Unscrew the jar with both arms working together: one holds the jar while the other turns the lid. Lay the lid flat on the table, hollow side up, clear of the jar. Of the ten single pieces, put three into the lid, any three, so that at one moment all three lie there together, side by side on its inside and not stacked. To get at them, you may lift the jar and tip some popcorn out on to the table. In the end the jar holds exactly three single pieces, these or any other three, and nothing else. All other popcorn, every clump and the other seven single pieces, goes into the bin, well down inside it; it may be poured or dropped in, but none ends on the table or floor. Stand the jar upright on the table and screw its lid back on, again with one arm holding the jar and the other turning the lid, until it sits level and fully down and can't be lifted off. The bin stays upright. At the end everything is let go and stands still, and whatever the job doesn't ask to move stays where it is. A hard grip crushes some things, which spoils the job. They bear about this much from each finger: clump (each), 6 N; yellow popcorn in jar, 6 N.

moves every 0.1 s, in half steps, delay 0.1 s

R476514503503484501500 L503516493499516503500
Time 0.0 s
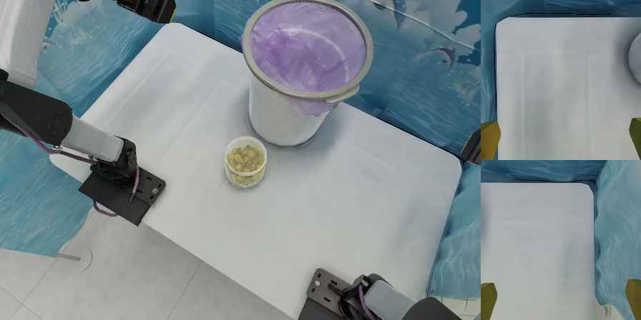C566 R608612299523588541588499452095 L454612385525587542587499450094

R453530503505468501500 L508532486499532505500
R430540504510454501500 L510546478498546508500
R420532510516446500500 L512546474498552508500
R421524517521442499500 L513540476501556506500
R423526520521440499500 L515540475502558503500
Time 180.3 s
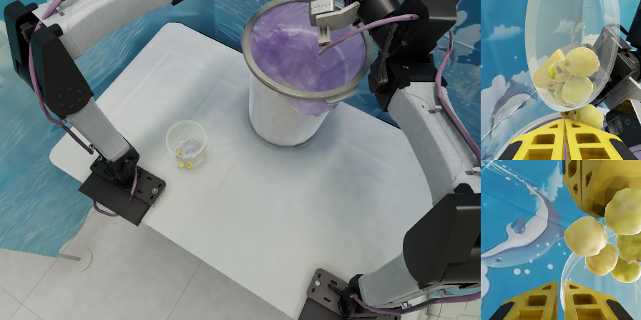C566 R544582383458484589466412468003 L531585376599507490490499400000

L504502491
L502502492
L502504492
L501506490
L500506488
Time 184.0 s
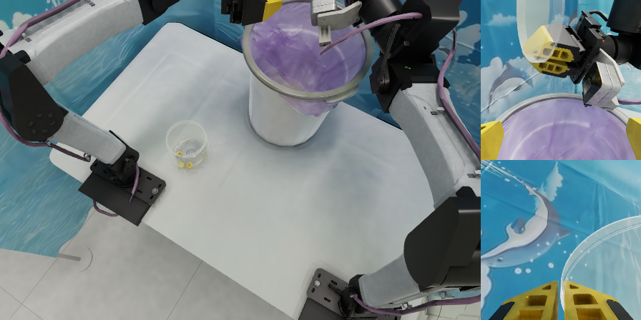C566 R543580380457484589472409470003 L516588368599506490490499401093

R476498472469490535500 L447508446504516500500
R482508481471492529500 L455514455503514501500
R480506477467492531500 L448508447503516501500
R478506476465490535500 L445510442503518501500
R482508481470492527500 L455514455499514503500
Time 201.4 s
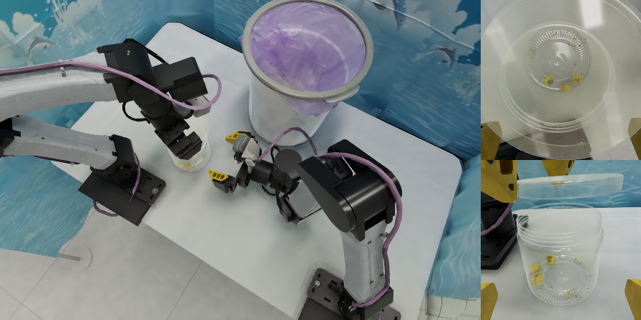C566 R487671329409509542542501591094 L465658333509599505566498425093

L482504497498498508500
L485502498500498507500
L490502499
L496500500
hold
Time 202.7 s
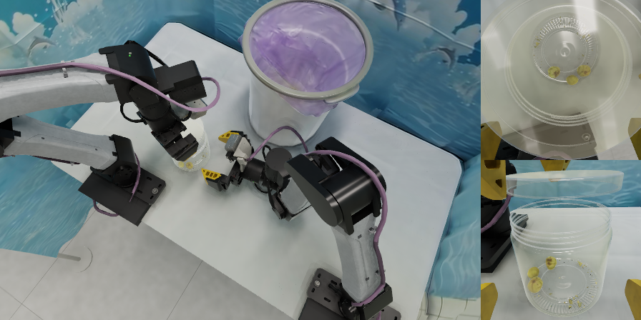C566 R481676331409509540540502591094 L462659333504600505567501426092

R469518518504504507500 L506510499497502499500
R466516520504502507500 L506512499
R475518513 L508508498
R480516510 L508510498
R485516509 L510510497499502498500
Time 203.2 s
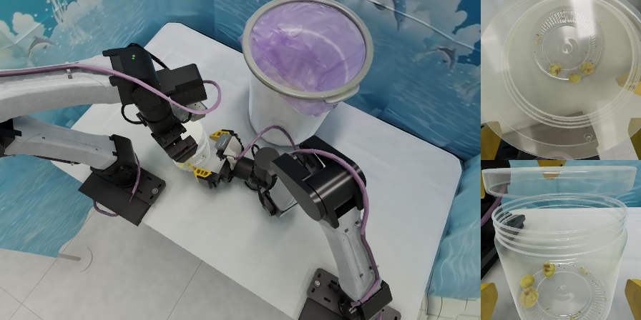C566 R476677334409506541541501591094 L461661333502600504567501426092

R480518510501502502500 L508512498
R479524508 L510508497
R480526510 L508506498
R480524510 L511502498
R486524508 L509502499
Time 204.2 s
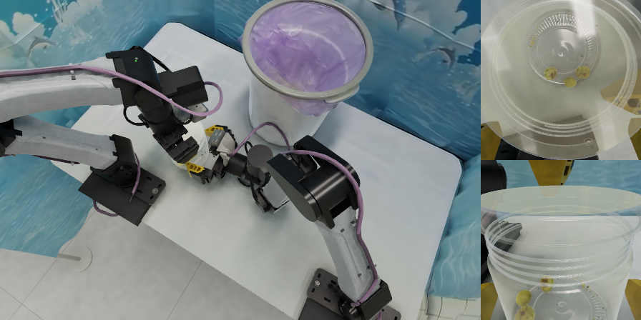C566 R472676337409503542542499591094 L462662333503600504567501426092

R497528499
R498518501
R498504501
R498496501
R498494501
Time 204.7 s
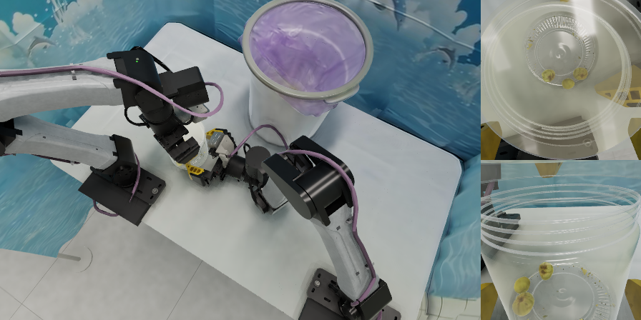C566 R472680337409506541542502591094 L462662333503600504567501425092

R500496500
R500496500
hold
R499496498
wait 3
R500496500501500502489
R500496500501500502489
R500496500501500502491
R500496500503500501491
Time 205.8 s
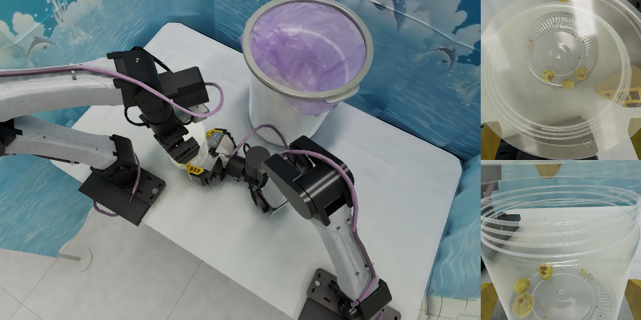C566 R472680337409506541542502591093 L462662333503600504567501425092

R500496500503500501491
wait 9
L494504501
L490508503
L489510504
L489510502
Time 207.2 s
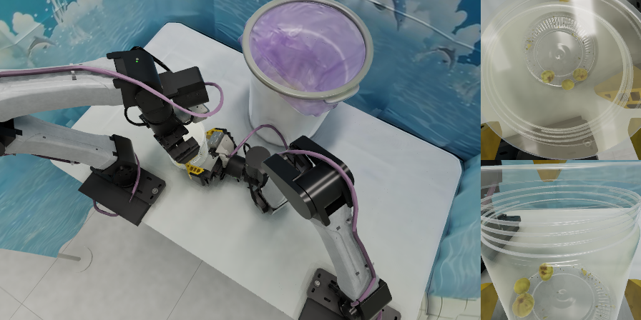C566 R472679337409505541542501591093 L462662333503600504567501425092

L491510501
L494508501
L494508501
L494508501
L495506503
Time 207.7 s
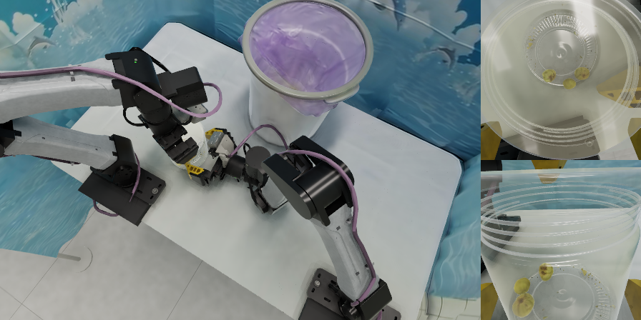C566 R472679337409505541542501591093 L461663333503600504566501425092

L498504501
hold
hold
hold
hold
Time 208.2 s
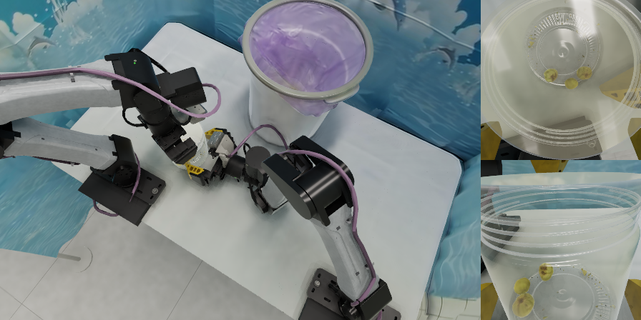C566 R472679337409505541542501591093 L461664333503600504566501425092

L500504500
L500508500
L500512500
L501514502
L501514502
L501516502
L503510501
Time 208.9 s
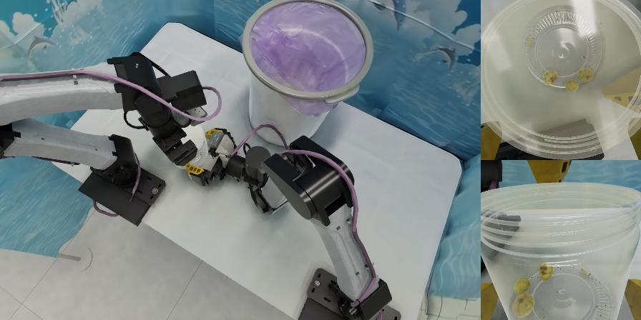C566 R472680337409506541542501591093 L460666333503600504566501425092

L501506502
hold
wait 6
L498504504498514501508
L494506506498530501500
L493504509500544500500
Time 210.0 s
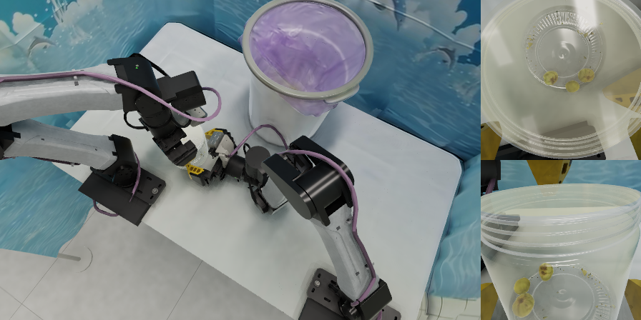C566 R472680337410506542542501591093 L460667334504600504563501423092

L493504509501554502500
L493504509501558502500
L493504509499560503500
L494504510500560500500
L494502510500562500500
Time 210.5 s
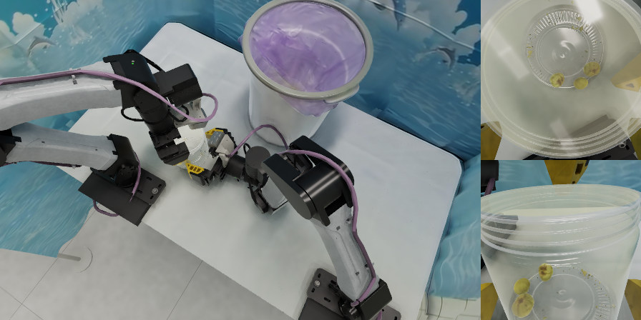C566 R472680337410506543543501590093 L459667336504600503537501407092

L497502511500562500500
L499502510500562500500
L502502511500562500500
L502502511500562500500
L504502511500562500500
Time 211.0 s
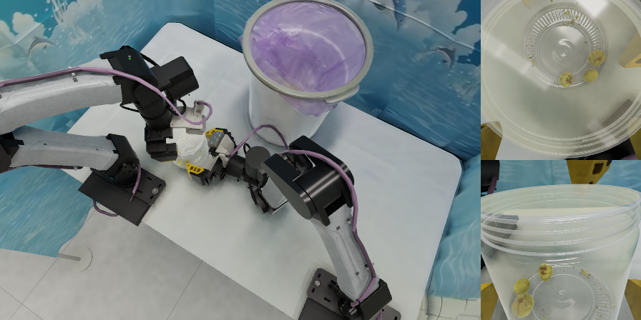C566 R472680337410506542543501591093 L457667338505600502504502400091

L507500512499562498500
L509500511499562498500
L512498512499562498500
L515496510498562497500
L518494510498562497500
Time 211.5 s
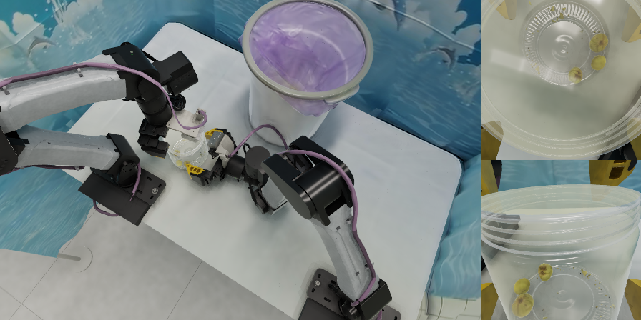C566 R472680337409506542542501591093 L457668341503600501471502404091

L520494509497562495508
L520492509497562495500
L523490507496562493500
L525490506496562493500
L526490505496562493500
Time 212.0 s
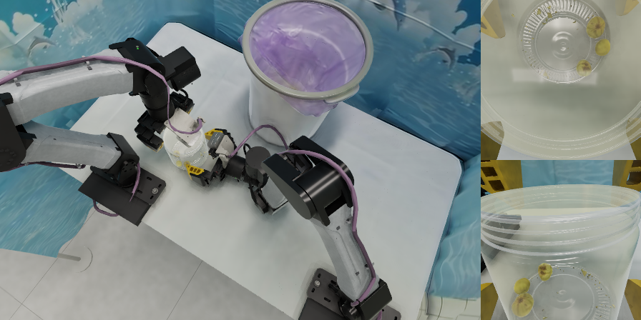C566 R472680336409506541541501591093 L458668344501600500440501420089

L525490504496562493500
L523492500494560494500
L525492499494560494500
L524492497494560494500
L523492496492560495500
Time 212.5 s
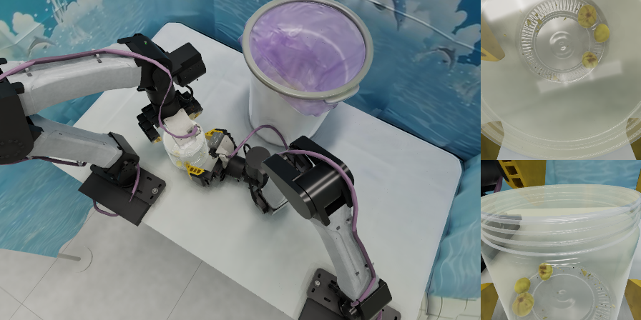C566 R472680336409506541541501591093 L460668347500600500417500444089

L521492492491546493508
L519492489491532493500
L515490486491520493500
R499504503 L511488487493512497508
R501508502 L509488488493508497500
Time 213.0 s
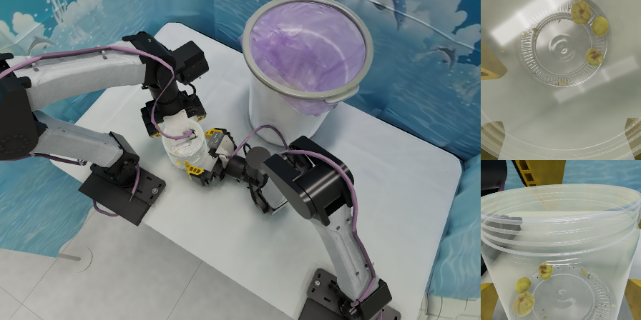C566 R472679336409504541541500591093 L462669348501600499409501459087

R502506503 L509488488493506497500
R501508502 L507490489493506497500
R501510502495502499490 L507492489493504497500
R501512502493500497490 L506496487495504496500
R501514502493500497490 L506498487496502498500
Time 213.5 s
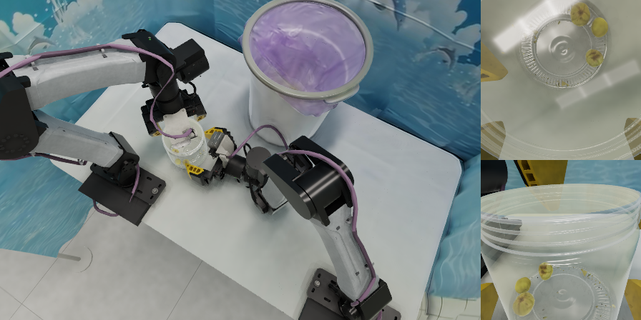C566 R472678336409503541541499591093 L462668348501600498408500460087

R501514502493500497490 L506498490
R501514502493502497490 L506498490
R501512502493502497490 L505498492
R501512502493502497490 L505498492
R501512502492502498490 L505500492
R502512503492502498490 L505500492
R502512503493502497490 L506498494
R502512503493502497490 L506498494
R502512503493502497490 L506498494
R502512503492502498490 L506498494
R502512503492502498490 L506498494
R502512503492502498490 L506500494
R502512503492502498490 L506496494
R502512503492502498490 L505492497
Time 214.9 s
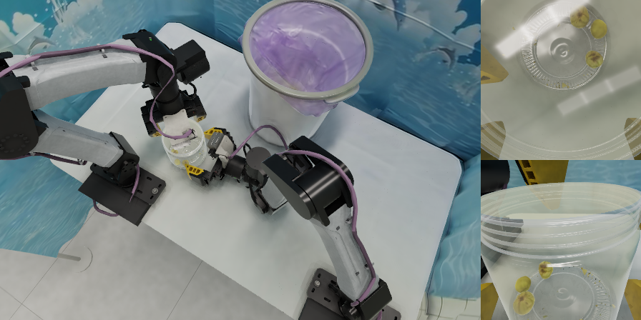C566 R471678336409503541540498591093 L462668347500600498408499460087

R502512503492502498490 L505488497
R502512503492502498490 L505486497
R502514503492502498490 L505488497
R502516503491502496490 L505490497
R504518502491502496490 L505492497
R504518502491502496490 L506492499
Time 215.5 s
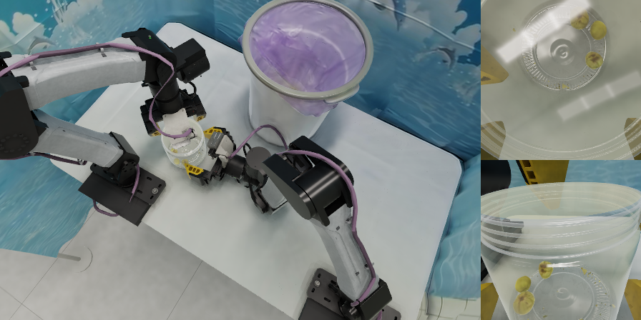C566 R471677336408502540540498592093 L462667347500600498408499460087

R504518502491502496490 L506494499
R503518501491502496490 L506494499497502495500
R503518501491502496490 L506494499
R503518501491502496490 L506494499
R503520501490502494490 L506496499
R503520501490502494490 L506498499
R503518501491502496490 L506500499
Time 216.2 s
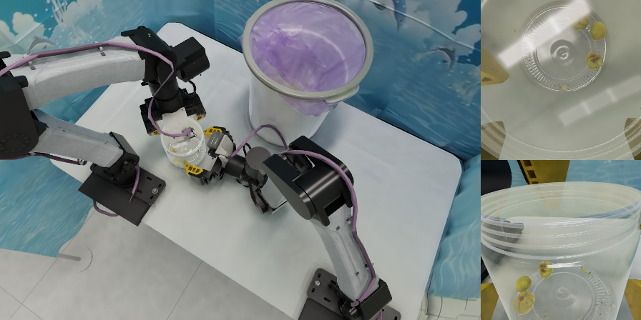C566 R471676336408501540540497591093 L462666347500600497408499461087

R503518501491502496490 L506500499
R503518501491502496490 L504500500
R503518501491502496490 L504500500
R503518501491502496490 L504500500
R503518501491502496490 L504500500
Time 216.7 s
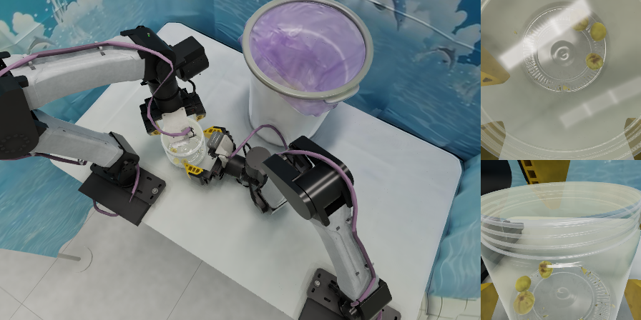C566 R471676336408501540540497592093 L462666347501600496408499461087

R504518502491502496490 L503500498
R504518502491502496490 L503500498
R503518501491502496490 L504500500
R503518501491502496490 L504500500
R503518501491502496490 L504500500501498497514
R503518501491502496490 L504500500501498497508
R503516501491502496490
L491504512507494508500
L489504513508494509500
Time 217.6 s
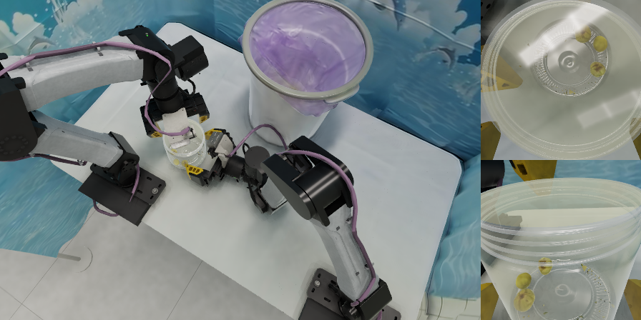C566 R471679336409506541541502591092 L464665345506600493407503464094

L488504512507494508500
L483502526507494508500
L477498539507496508500
L478468541507498508500
L477438539505500509500
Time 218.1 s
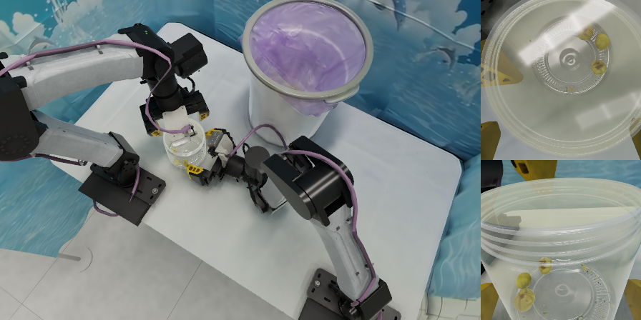C566 R471679337409506542542502591092 L464664348507600494408504460094

L471404529499504510500
L461386521492504514500
L456424505488504519500
L454470490486504520500
L454510481487504522500
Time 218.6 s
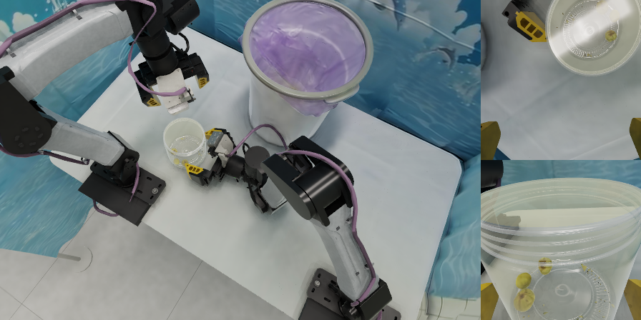C566 R471679337409506542542502591092 L465644354512599496408509461094

L458516488491502520500
L467514496496502516500
L469514500496500516500
L472514500498500515500
L478512502501500513500
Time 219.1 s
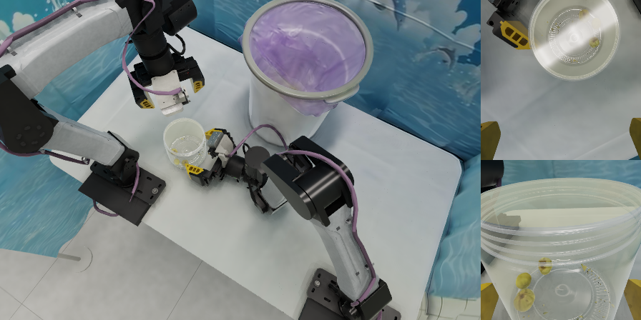C566 R472679336409506542542502591092 L462645353507599491408503461094

L485506502502500508500
L493502504
L498500504
hold
hold
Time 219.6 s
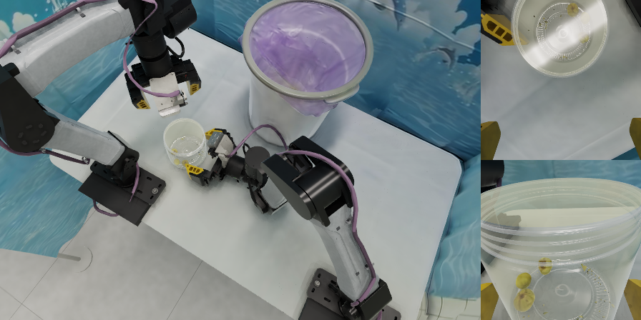C566 R472679336409506542542502591092 L460646353503600491408499462094

hold
hold
R500498500501500502514
hold
hold
R499494503
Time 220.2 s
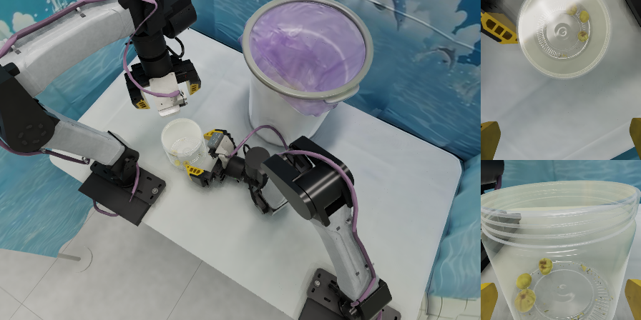C566 R472680336409507541542502591094 L460646353503600491408499462094

R498492504
R498492504
R511486496503500501500
R524480490
R548470476502500496500
R564452474503500498500
R562436479509500499500
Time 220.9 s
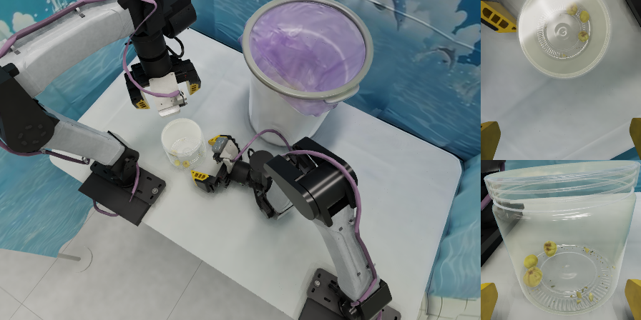C566 R478681332410512541542505591094 L460646353503600492408499462094

R551438484510498501500
R539454484507498500500
R534466482505496501500
R528470484504498500500
R523472488505498501500
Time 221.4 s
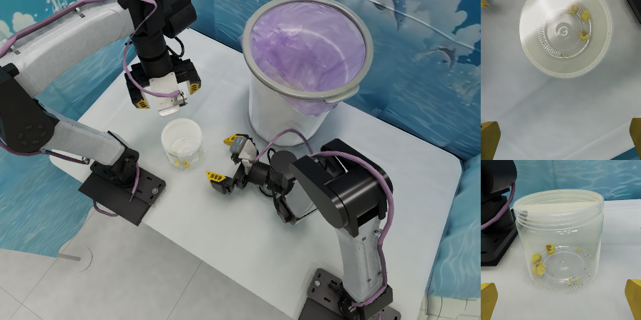C566 R487674329410511542542504591094 L460646353503600492408500462094

R520470490507498500500
R516474493507498500500
R516476493507498500500
R516476493
R516476493
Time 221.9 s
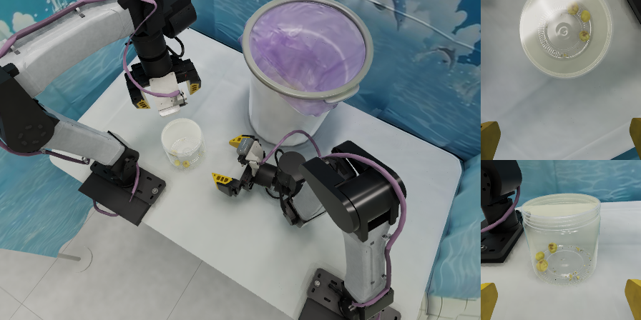C566 R490672327409511541542504591094 L460646353503600492408500462094

R513478495
R508480498
R504486500
R504486500
R503486501
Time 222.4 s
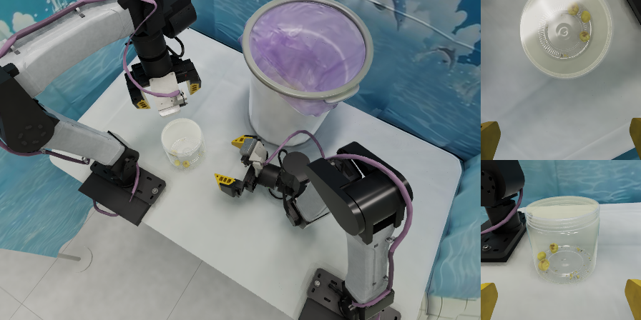C566 R491671327409510541541503591094 L460646353503600492408500462094

R503486501
R503488501
R503494501
hold
hold
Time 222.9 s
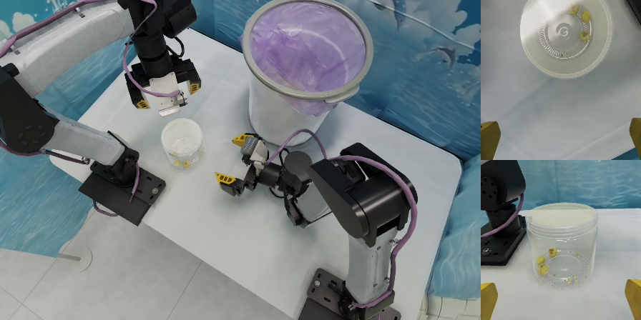C566 R492669327409509541541501591094 L460646353503600492408500462094

hold
hold
hold
hold
hold
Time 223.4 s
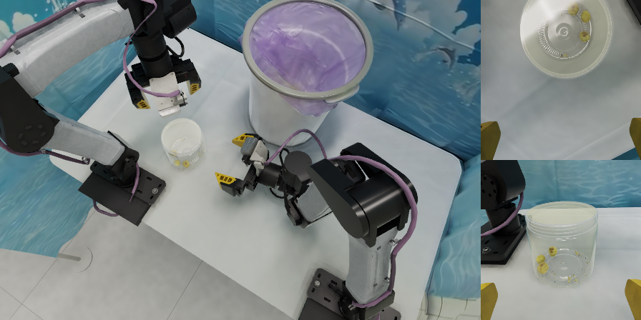C566 R492669327409509541541501591094 L460646353503600492408500462094

hold
hold
hold
hold
hold
